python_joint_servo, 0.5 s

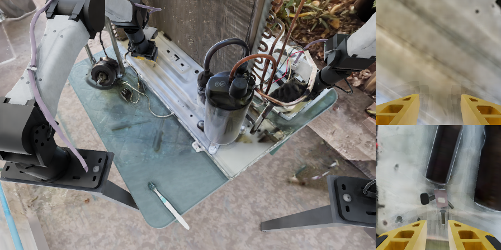R joints -2 163 80 3 -15 -53, 410 -279 35, 19 26 -95, 79 -62 -1, 18. L joints -1 178 126 -27 0 8, 532 300 40, 21 0 -98, -15 -99 -3, 36. Camera -89 7 722, 44 12 -89, 13 -99 -7
right.servo_j([-0.038, 2.837, 1.399, 0.051, -0.266, -0.916])
right.gripper.move(0.018)
left.servo_j([-0.024, 3.103, 2.205, -0.463, 0.005, 0.135])
left.gripper.move(0.036)

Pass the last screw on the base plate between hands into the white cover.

right.gripper.move(0.019)
left.servo_j([-0.089, 3.098, 2.217, -0.482, -0.035, -0.017])
